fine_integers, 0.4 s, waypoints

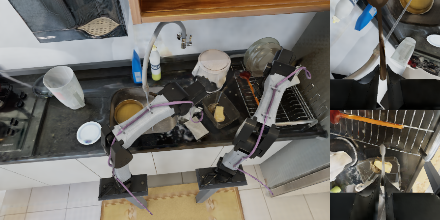R 285 -410 257, 31 -32 -90, -95 -20 -25, 7. L 277 35 316, 67 23 -71, -71 48 -52, 12. Camera -196 34 983, 52 -3 -85, -9 -100 -2
28484,-41022,25692,22912,-19636,7014,680,27695,3453,31575,-12894,19861,-2408,1230

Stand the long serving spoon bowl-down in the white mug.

28476,-41015,25689,22912,-19636,7013,0,34675,-7600,36429,-5857,19911,-817,0
